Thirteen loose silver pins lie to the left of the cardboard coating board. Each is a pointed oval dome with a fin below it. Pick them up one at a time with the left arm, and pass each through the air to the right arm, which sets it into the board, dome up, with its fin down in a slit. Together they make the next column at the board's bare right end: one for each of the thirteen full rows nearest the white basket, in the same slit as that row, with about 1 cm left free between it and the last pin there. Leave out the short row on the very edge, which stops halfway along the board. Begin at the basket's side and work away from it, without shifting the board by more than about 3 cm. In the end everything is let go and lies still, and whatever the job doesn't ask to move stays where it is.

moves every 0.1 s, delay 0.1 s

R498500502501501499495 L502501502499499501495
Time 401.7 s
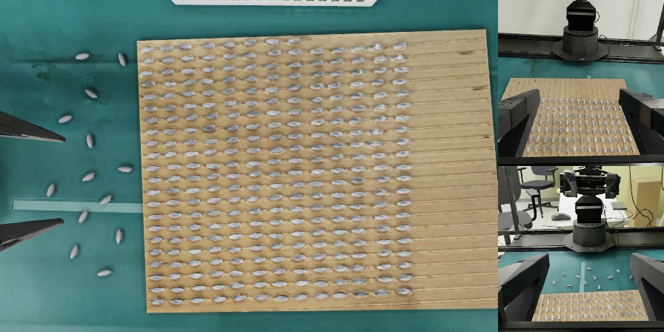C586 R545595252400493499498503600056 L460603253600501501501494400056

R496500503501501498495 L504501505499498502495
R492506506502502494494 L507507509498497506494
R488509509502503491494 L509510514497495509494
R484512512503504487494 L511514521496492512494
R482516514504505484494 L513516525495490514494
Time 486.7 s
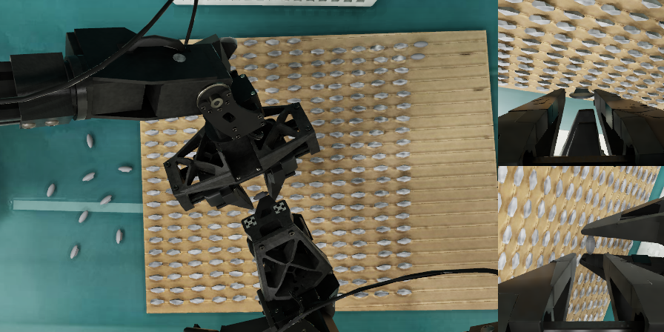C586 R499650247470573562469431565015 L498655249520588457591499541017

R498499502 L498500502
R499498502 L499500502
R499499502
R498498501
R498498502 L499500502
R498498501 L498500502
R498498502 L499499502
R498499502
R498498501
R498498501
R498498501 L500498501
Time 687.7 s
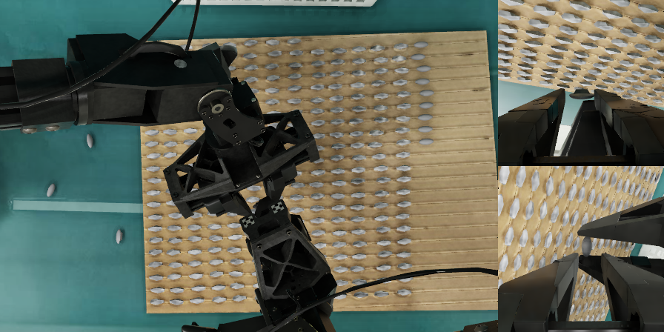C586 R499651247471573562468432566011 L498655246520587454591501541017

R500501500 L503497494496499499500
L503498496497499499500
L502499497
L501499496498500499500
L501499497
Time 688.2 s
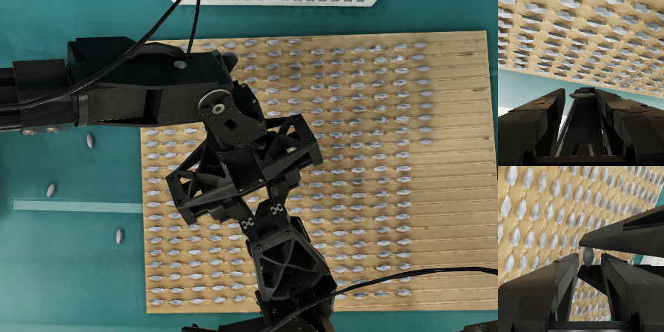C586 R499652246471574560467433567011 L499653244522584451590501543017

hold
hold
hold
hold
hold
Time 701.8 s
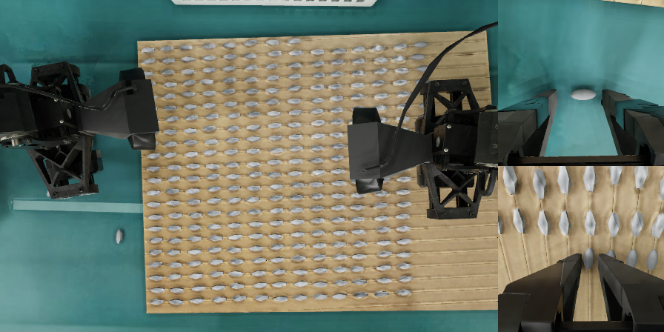C586 R551671264501600501496499600006 L441674268500600500517500402029

R502502499 L503504500
R500502499 L504503500
R501502499 L503504500
R501503499 L503504500
R501502499 L503504500
R501502500 L503504499
R500502499 L503504500
R501502499 L503504500
L504503500
R501502499 L503504499
L503504499
R500502499 L503504500
L503503500
R501502499 L503504499
L503504499
L503504500
R500502500 L502504500
R500502499 L503504499
L503504499
L503504500
L504503500
L503504499
L503504500
L503504499
L503504500
L503504500
R500501500500499501514 L503504500499501500495
L503504500499501500495
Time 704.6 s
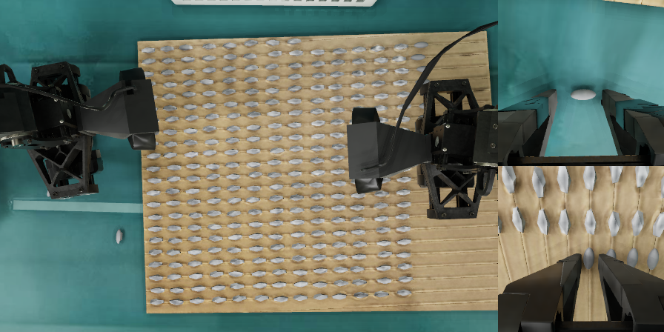C586 R551671264502600501497499600008 L441674268500600500517500401028

L503504499499501500494
R501501498500499500494 L503504499499500500494
R502501499500499499494 L503504498499500500494
R502501499500499499494 L503504498499501500494
R502501499 L504503498499501500494
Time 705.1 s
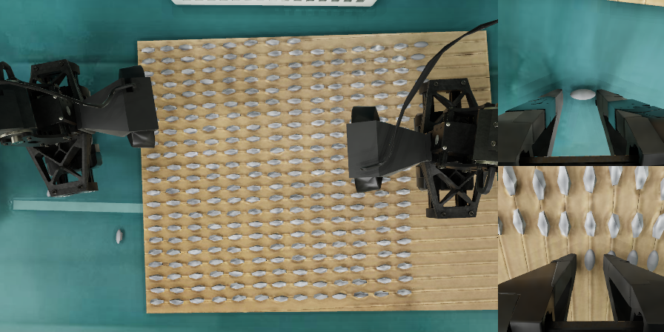C586 R550671264501600501497499600013 L441674268500600500517500401019

R502501500 L504504498499501500494
L503504498500501500494
L504504498500501500495
L504503498499501500495
L503504498499501500507
L503504498
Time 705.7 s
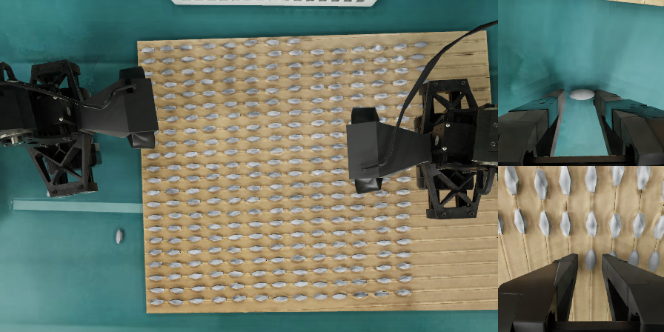C586 R550671264501600501496500600012 L441674268500600500517500401017

L504501499
L504499499500500499500
L505499500500515499500
L506499500501531498500
L506499501501539498500
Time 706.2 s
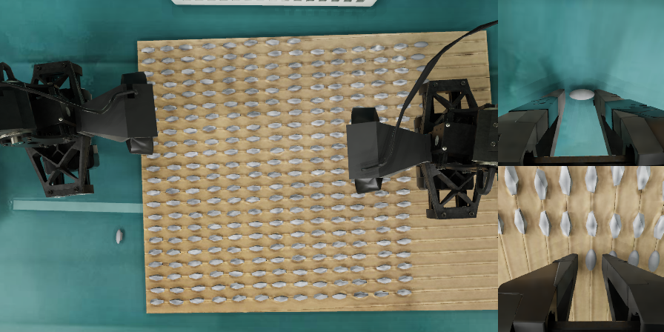C586 R550671264501600501496500600012 L441674268500600499506499400017

L505499500500540498500
R502501500 L505500500500540498500
L504500500500540499500
L505500501500525499500
L505500502500510499500
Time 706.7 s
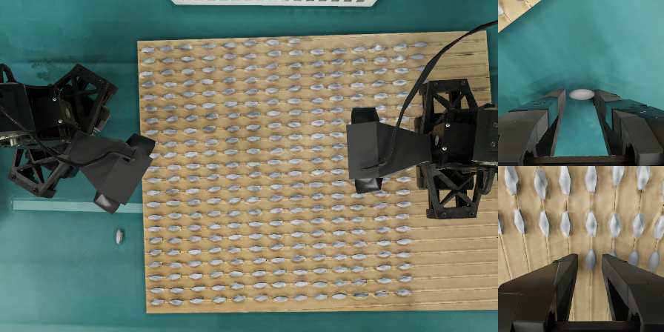C586 R550671264501600501496500600012 L441673268500600499443500418017

L505500501500502499514
L505500502500501498512
L505500501500501498507
L506500501
L505501502
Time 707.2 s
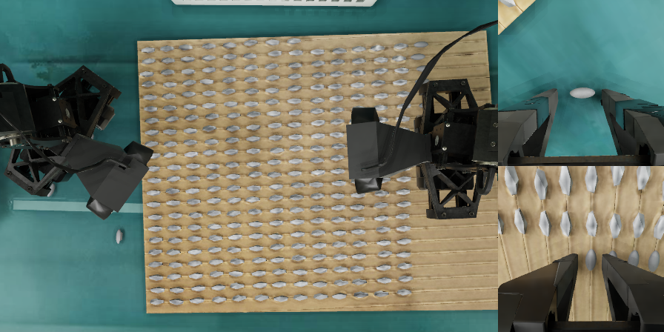C586 R550671264501600501496500600012 L442673268500600499442500419029

L504501501
R502501500 L504495501
L504490501501500497500
L504490501501500497500
L505492501501500497500
R502501500 L503493500
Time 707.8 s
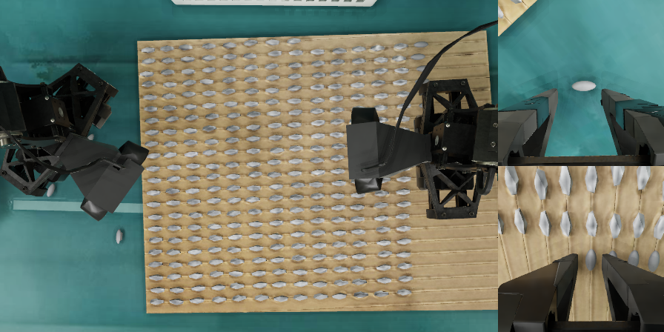C586 R550671264501600501496499600012 L442670268503600500442502419029

L504495501499480498500
L505498501499459498500
L506499501498448498500
L506499501498447498500
L506500501498446498500
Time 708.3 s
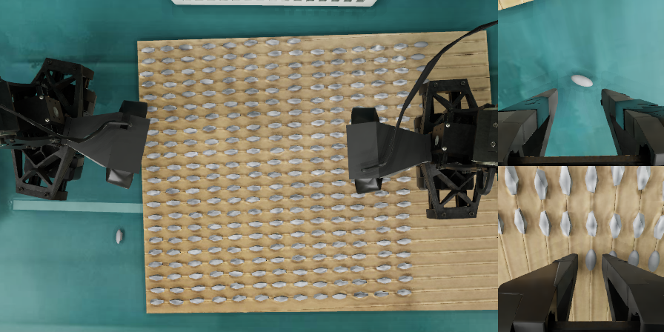C586 R550671264501600501496499600012 L441669268503600500488501401029

L506500502498446498500
L506499503499446498500
R502501500 L506500502499446498500
L506499503499446498500
L506500503498447498500
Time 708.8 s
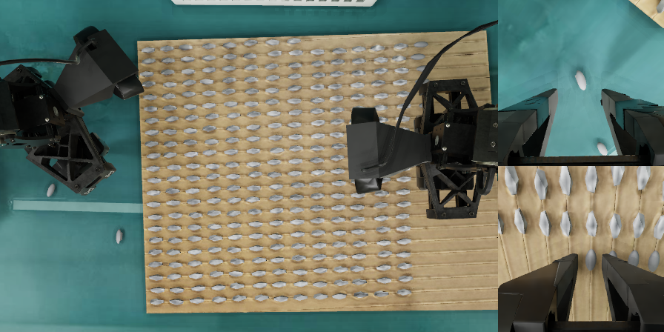C586 R550671264501600501496499600012 L441669267502600500576498435029

L505500502498447498500
L505500502498446498500
L505500503499446498500
L504500502499446498500
L504500502498447499500
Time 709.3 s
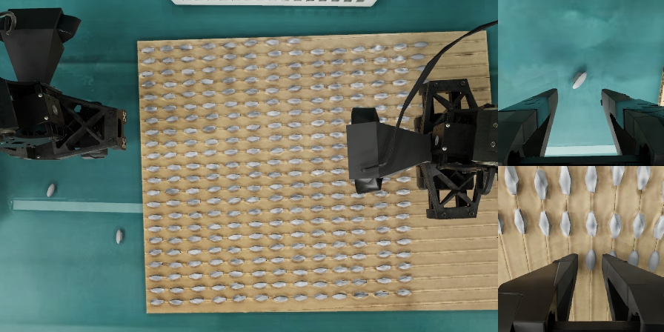C586 R550671264501600501496499600012 L442669267503600500598497518029

L504500502498447499500
L505501501498466498500
L505501501498485497500
R502501500 L504502501495493495500
L502502501493492494500
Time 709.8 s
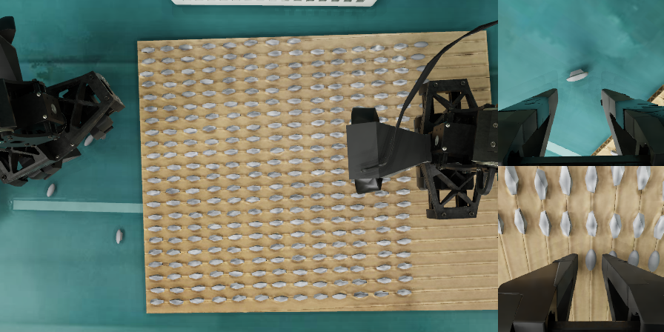C586 R550671264501600501496499600012 L443669267505600498579497561029

L501502502491489492500
L501502502489487490500
L501503503489486489500
L500503503489485488500
L501503502491487489500
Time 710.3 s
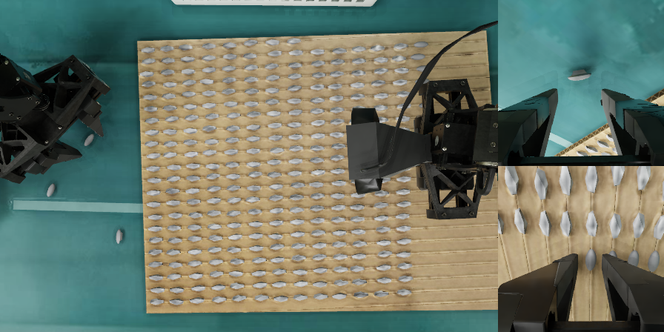C586 R550671264501600501496499600012 L442669267520597485568497573029

L501502502492488491500
L501502501494492494500
L502502502496494496500
L501502502499497498500
L502502503
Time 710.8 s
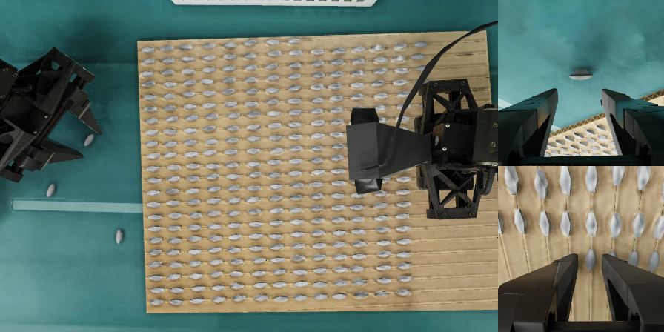C586 R550671264501600501496499600012 L442669266532592479558498581029

L501502502
L501502502
L501502501
L501502502
L501502502
L502501502
L502502502
L501502502
L502502502
L501502502
L501502502
L501502502
L502502502
L502502502
L502502502
L502502502
L501502502
L501502502
hold
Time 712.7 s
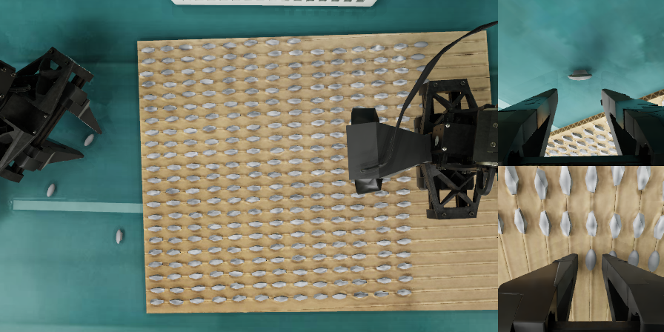C586 R550671264501600501496499600012 L442669267533592480558497582029

hold
hold
hold
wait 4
L500501500499499500500
L499503500499499501500
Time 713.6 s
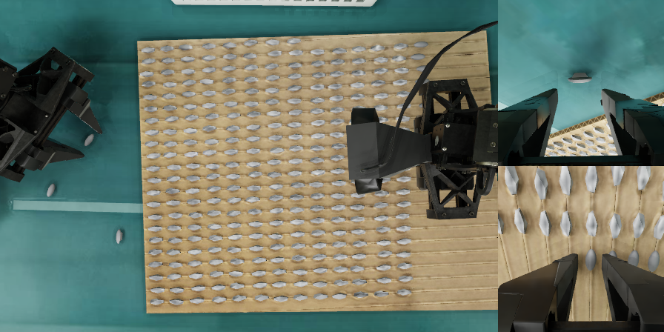C586 R550671264501600501496499600012 L442670267533592480557498582029

L498505500
L498507499500501502500
L499508499
L499509499499501502500
L499507498
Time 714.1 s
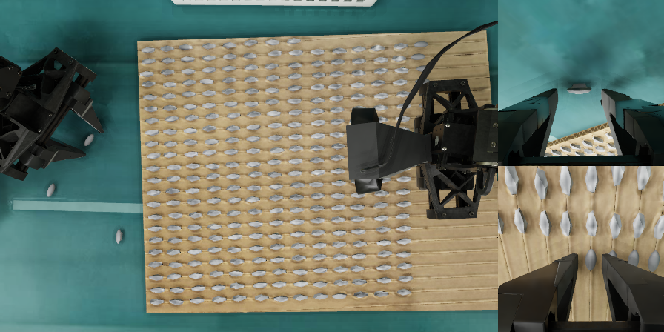C586 R550671264501600501496499600012 L442672267531593479557499582029

L500505498
L501502499
L500502499
L499502499
L499502499
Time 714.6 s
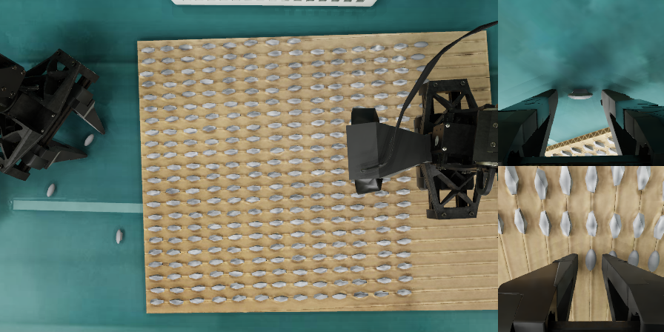C586 R550671264501600501496499600012 L442673267531593479557500582029

R502501500
hold
L499502499
hold
L500502499500501501495
L500502499500501501495
L499502499500501501494
L499502499500501501494
L499502499500501501494
L499502499500501501494
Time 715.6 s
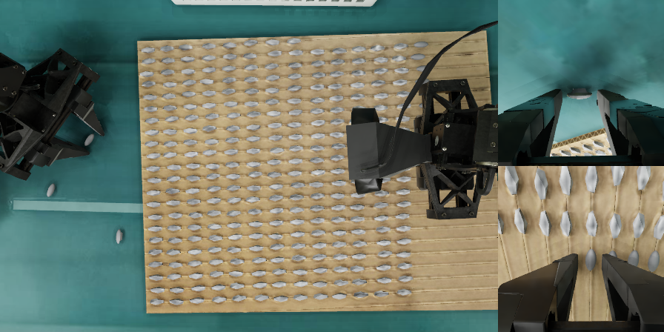C586 R550671264501600501496499600012 L442673267531593478558500582021

L498501498500501501494
L499500498500501500494
L498500498500501501494
L498501498500500501495
L498500498500501501507
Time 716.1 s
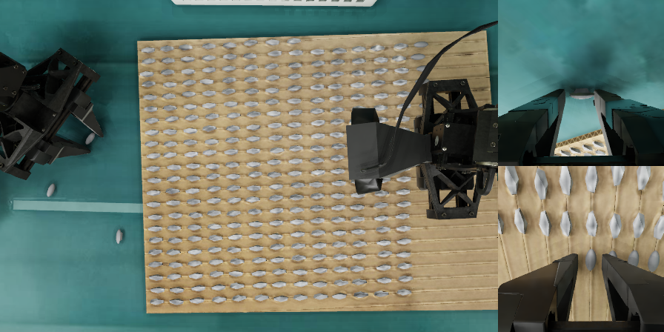C586 R550671264501600501496499600012 L442673267531593479558500582017

L499501499
L498501498
R498495501500500501500 L500495500500500500500
R494488501501500502500 L502490502501500499500
R491480498502500503500 L507482500501501498500
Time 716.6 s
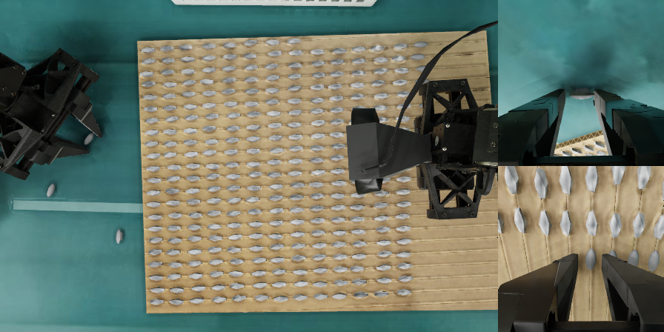C586 R551671264502600501495499600011 L442673267530593478558500582017

R487471495503499504500 L513474499501502498500
R481472488506497504500 L522476493500506498500
R476475483509495503500 L531479489499509498500
R472480480511493503504 L537484487499511498500
R471483479511493504500 L540488487499511498500
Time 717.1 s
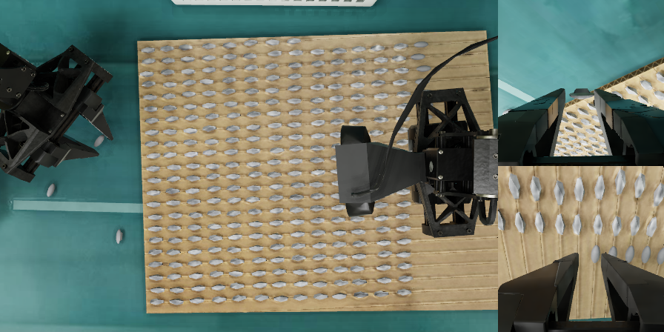C586 R546663261501600510492490599012 L449665265531592476563500578017

R472486481511493504500 L540489488499510498500
R472487482511493504500 L540489487499510498500
R470486482512493504500 L540489487498510498500
R469486482512494505500 L541489486498510497500
R467484483512493506500 L542488486498510497500
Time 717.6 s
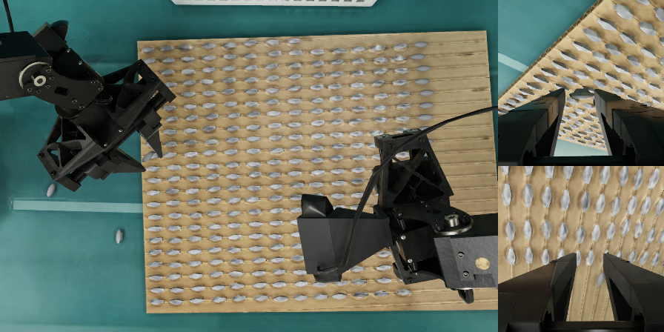C586 R534658253496596527482473594014 L466661260528591469574500567017

R467484485512493506500 L543487486499511497500
R468484486511494506500 L542487486499512497500
R466483488512494506500 L542487485499512497500
R465482488512494507500 L542486485499511497500
R466483489511494507500 L540486486499511497500
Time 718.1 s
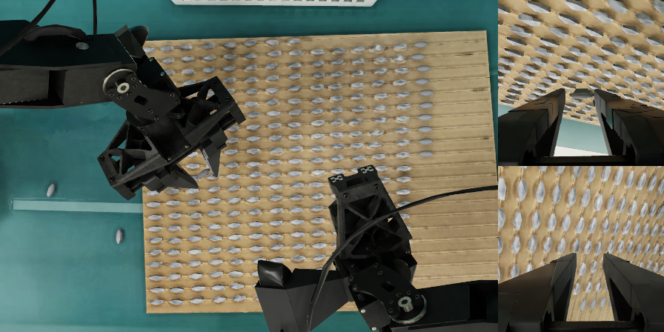C586 R520653248486588545473453584014 L485658254524589462584500554017

R463481490512493508500 L536486486499510497500
R462481491512493508500 L533486488499509497500
R467482492509495508500 L526487490500507497500
R471484494508495508500 L519488492500506497500
R475485496507496507500 L514489494500504497500
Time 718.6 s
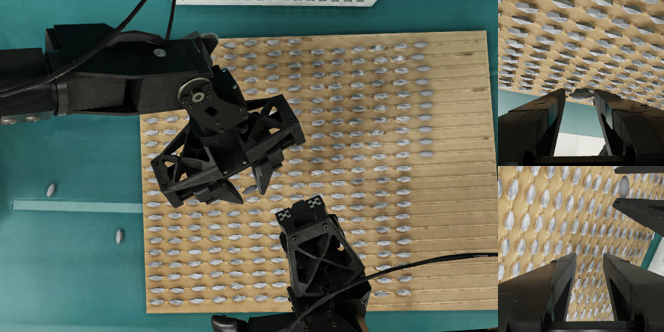C586 R508650245476579556469439573014 L496655250521588458589500545017

R477486497506497506500 L511489494500503497500
R483487496503498506500 L508490496500502498500
R487490499502499505500 L507490496500502498500
R488492501501499505500 L505491497
R489492501500500505500 L504491496
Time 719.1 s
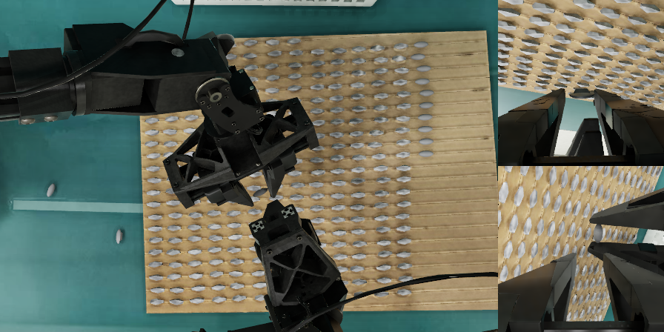C586 R501649246471573561468432566014 L498655250520588457590500543017

R489492503500500505500 L503491496501501497500
R492494504500501504500 L502492497501501498500
R495495505500501503500 L500494499500500499500
R496494504499501503500 L499494499
R497493503499502503500 L499494497
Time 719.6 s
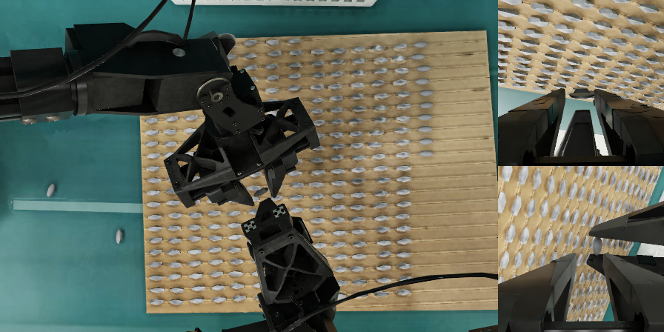C586 R500650246470572562467431565014 L498655250520588457590500543017

R497493502499501503500 L500494497
R498493502499501503500 L499494498
R498492502499501503500 L500494498
R498492502499501503500 L500494498
R499492502 L500494497
R498492502 L499494497
R498492503499502503500 L499494497
R499492502 L499494497
R498492502 L500494498
R498492503 L500494498
R498492502499501503500 L500494498
R499492502 L500494498
R498492502499501503500 L499494498
R499491502500502503500 L499494497
R499493502 L500494497
R499492502 L500495498
R498492502499501503500 L500495498
R498492502 L500494498
R499492502 L500494498
R499492502499501503500 L500494498
R499492502 L500495498
